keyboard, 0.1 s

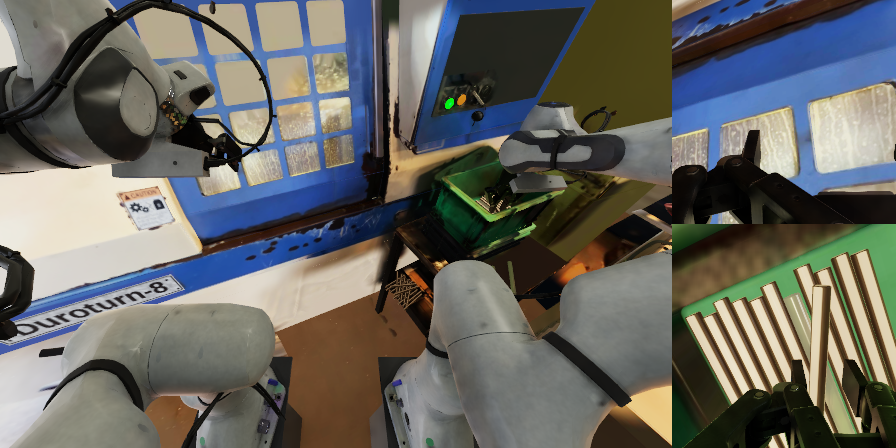R 557 569 617, 7 100 -2, -100 7 -1, 31. L -265 302 457, 2 89 46, -100 2 0, 88. Camera 700, 0 72 69, 100 0 0

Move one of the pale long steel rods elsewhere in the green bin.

R> x3
